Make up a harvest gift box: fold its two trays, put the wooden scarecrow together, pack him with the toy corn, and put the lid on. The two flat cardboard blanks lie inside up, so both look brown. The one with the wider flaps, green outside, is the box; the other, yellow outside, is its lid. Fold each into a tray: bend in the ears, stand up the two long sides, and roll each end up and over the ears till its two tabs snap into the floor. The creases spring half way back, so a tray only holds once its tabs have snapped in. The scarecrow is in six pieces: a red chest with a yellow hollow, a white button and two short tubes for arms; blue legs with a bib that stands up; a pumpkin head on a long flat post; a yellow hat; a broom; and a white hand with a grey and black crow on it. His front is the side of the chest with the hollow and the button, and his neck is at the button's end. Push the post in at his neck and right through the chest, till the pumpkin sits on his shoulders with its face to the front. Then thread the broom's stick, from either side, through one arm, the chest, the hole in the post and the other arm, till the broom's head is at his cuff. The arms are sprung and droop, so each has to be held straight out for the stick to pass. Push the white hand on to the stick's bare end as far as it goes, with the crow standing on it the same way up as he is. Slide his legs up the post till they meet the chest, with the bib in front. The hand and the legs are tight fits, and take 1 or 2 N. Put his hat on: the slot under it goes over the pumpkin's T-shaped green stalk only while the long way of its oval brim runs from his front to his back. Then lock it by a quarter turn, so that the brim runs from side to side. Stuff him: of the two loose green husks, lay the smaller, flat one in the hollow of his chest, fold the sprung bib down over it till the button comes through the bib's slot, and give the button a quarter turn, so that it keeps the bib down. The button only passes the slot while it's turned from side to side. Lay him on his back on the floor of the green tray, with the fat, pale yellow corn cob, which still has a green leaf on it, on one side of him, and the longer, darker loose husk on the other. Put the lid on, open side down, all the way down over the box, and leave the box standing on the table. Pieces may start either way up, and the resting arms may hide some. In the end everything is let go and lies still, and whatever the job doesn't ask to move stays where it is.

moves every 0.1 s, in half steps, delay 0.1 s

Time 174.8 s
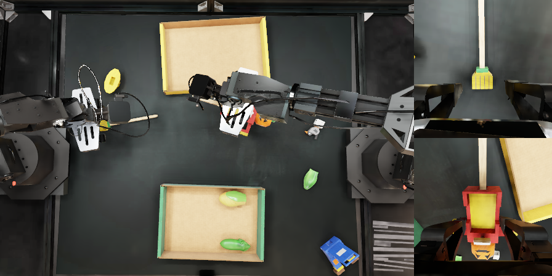C586 R522692279515599498471502404051 L429708273508600503482499598051

L500514500
L500512498
L500514498
L498516498
L500512498
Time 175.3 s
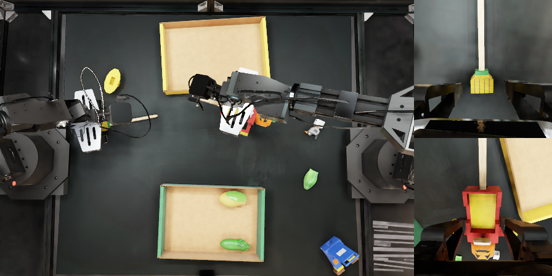C586 R522692279515599498471502404051 L429711273509600503482499598051

L500504500
hold
hold
L500500500500502500467
L500500500500502500467
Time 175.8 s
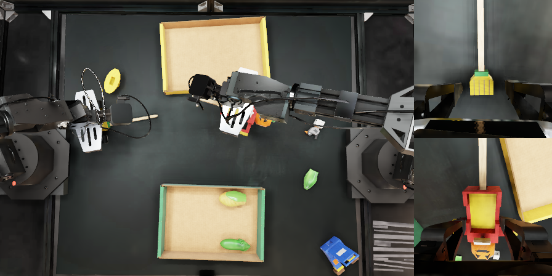C586 R522692279515599498471502404051 L429712273508600503482499598038

L500500498500502500481
L500500498500502500491
L500500500500502500491
L500500500500502500491
hold
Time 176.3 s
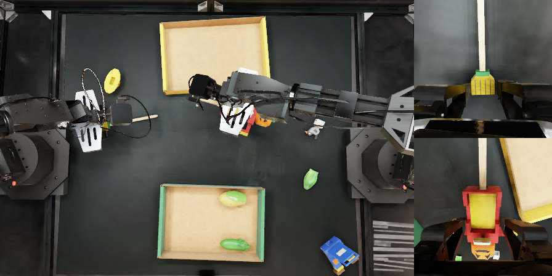C586 R522692279515599498471502404051 L429712273508600503482499598028

hold
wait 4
L500480500
L502460500
L521464485500486500490
L546478472502472500490
